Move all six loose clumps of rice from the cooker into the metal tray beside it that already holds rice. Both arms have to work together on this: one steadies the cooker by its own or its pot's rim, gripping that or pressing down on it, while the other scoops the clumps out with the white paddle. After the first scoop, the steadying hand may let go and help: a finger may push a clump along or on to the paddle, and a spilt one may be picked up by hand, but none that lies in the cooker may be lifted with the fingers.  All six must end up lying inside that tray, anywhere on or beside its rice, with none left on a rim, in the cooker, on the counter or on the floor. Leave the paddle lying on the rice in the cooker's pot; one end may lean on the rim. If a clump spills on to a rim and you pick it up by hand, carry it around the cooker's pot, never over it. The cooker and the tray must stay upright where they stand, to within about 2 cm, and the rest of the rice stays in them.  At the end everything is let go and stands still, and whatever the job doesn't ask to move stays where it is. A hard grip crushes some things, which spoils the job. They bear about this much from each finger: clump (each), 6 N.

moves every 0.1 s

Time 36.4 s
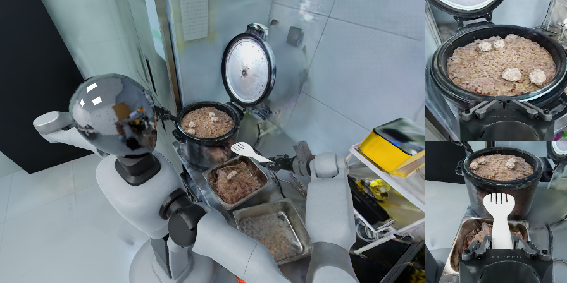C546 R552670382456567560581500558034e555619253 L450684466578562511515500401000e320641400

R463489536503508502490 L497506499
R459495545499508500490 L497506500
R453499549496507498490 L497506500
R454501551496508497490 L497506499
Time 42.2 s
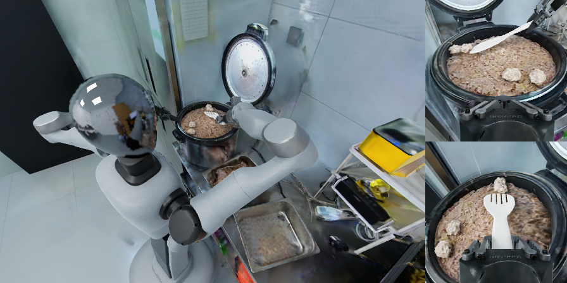C546 R506678456468571562595524521034e549588328 L450684466578562511515500401000e320641400

R503502503504495488490 L497506500
R501501501505493482490 L497506499
R500500500505493482490 L497506499
R499500499500498496490 L497506500
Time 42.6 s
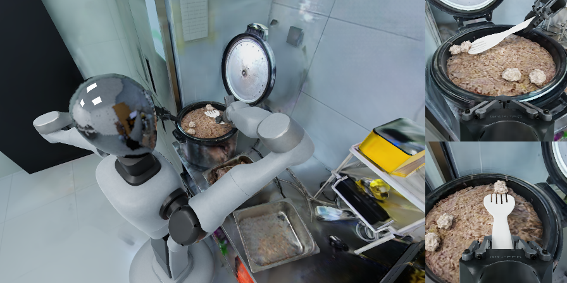C546 R507677458477572565596503529034e546585329 L450684466578562511515500401000e320641400

R497500498495504510490 L497506500
R502500500496504509490 L497506499
R503500500 L497506499
L497506500
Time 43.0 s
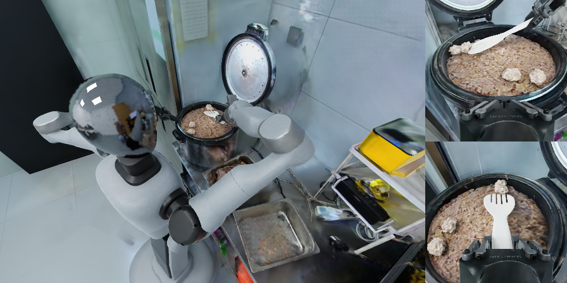C546 R506677458473573563596513526034e547586329 L450684466578562511515500401000e320641400

R501501499 L497506500
R501501499 L497506499
L497506499
L497506500
L497506500
L497506499
L497506499
L497506500
R501502501500501501490 L497506500
R501503502500501502490 L497506499
R501503503500501503490 L497506499
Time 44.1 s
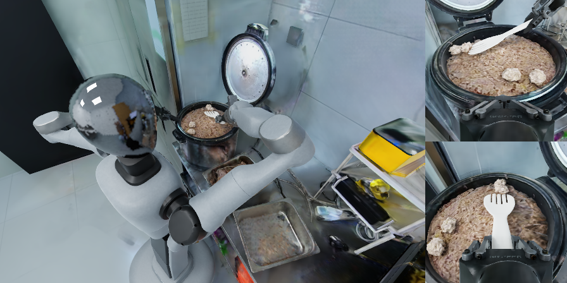C546 R506678458472572563596515526034e547587329 L450684466578562511515500401000e320641400

R501504503501502503490 L497506500
R501504503501502503490 L497506500
R500503502 L497506499
R500501504 L497506499
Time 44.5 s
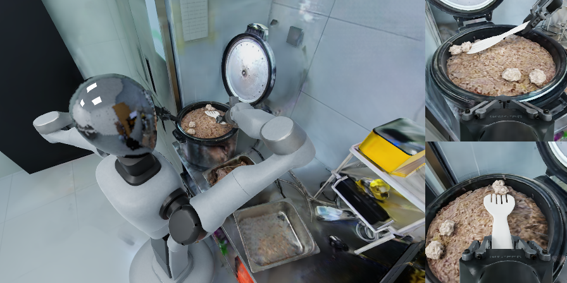C546 R507679459471571564595518524034e549589330 L450684466578562511515500401000e320641400

R500501505 L497506500
R500501505 L497506500
R500501505 L497506499
R500500505 L497506499
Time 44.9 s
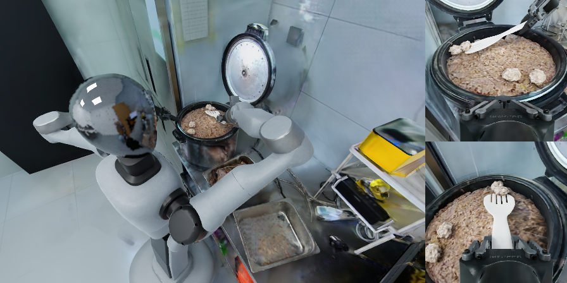C546 R507679461471571564595518524034e548589331 L450684466578562511515500401000e320641400

R500500505 L497506500
R499500504 L497506500
R498500504 L497506499
R497500505 L497506499
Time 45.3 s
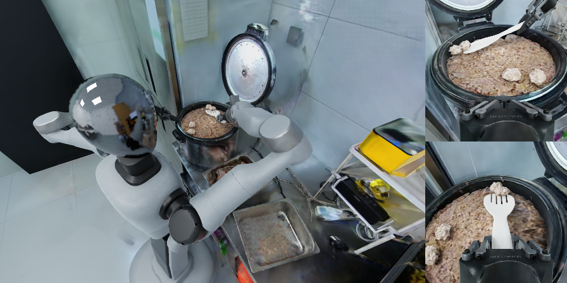C546 R508680462471571564596518524034e548590332 L450684466578562511515500401000e320641400

R497500505 L497506500
R497500503 L497506500
R497500503500499499490 L497506499
R497500504e502505504 L497506499
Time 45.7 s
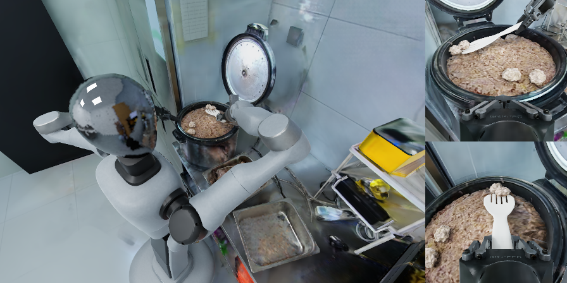C546 R507680464471571564596517524034e548590334 L450684466578562511515500401000e320641400

R496500505500499498490e502506504 L497506500
R500500500500500500490 L497506500
R500500500 L497506499
L497506499
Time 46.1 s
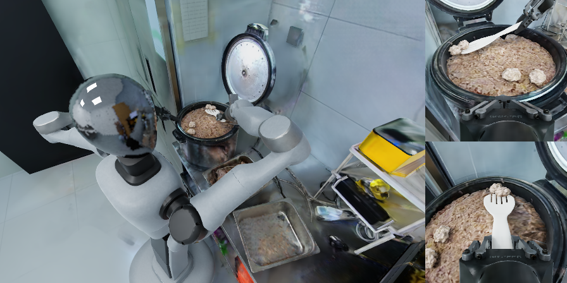C546 R507680464471571564596517524034e548592334 L450684466578562511515500401000e320641400

L497506500
R498499502498502506490 L497506500
R496498503496505512490 L497506499
R499500503500501501490 L497506499
